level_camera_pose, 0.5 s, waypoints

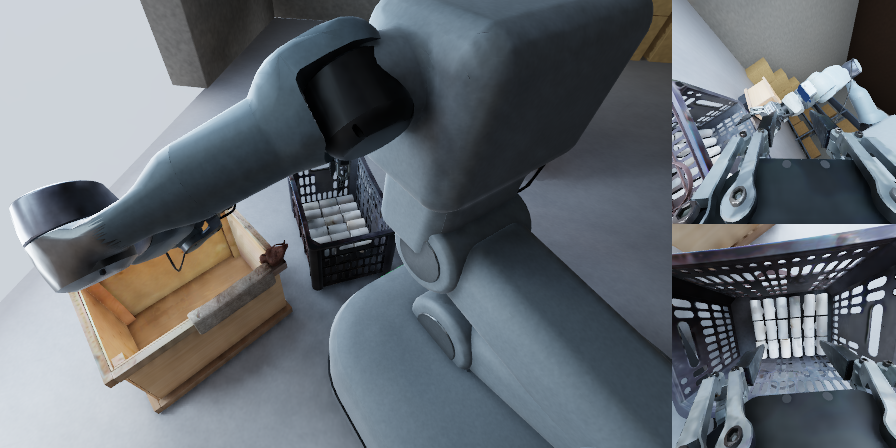R -6 677 759, -14 99 -6, -26 3 97, 79. L -142 509 683, 71 -16 68, 25 -85 -46, 48. Camera 906, 0 75 66, 100 1 0
R498669440486599494474503597079 L465627421571484568525415454048

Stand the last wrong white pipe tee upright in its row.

R496665440485599494473502596080
